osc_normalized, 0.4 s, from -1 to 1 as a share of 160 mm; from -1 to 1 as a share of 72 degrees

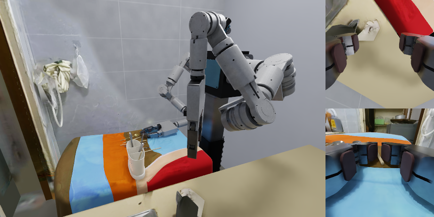R 543 -149 19, 99 5 -9, 5 -100 -2, 17. L 441 441 259, -7 -4 -100, -66 -75 7, 102. Camera 759 927 631, -32 -88 -34, -94 34 0

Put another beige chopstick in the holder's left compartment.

[-0.004, 0.010, 0.189, -0.002, -0.001, -0.001, 0.68, 0.000, 0.000, 0.000, 0.000, 0.000, 0.000, -0.99]
